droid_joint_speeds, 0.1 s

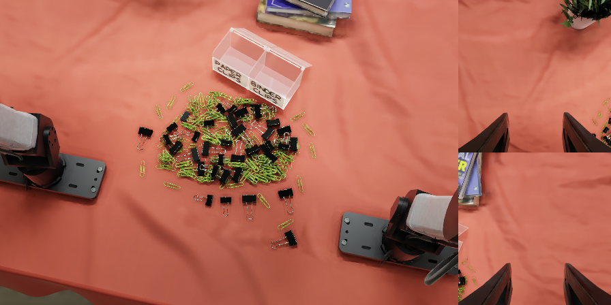R joints -10 73 92 -81 -5 -10, 268 -339 293, 46 1 -89, 3 -100 0, 47. L joints 9 76 91 -81 5 9, 272 340 279, 41 -2 -91, -2 -100 2, 48. Camera -215 -61 852, 35 7 -93, 21 -98 0

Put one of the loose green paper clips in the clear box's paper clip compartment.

[0.97, -0.40, -0.89, 0.17, 0.36, 0.55, 0.75, -0.89, -0.16, -0.75, 0.29, -0.26, -0.20, 0.76]
